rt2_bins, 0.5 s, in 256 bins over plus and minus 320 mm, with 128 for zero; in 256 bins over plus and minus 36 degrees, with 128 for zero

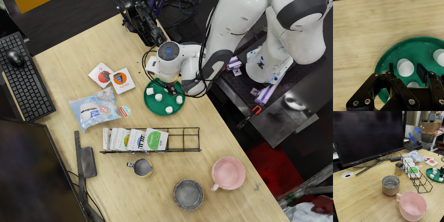R 390 -192 25, 0 0 -100, 26 96 0, 51. Camera 653 136 1168, -16 -21 -96, -79 62 0

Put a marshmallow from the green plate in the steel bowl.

0 128 128 128 128 128 128 105
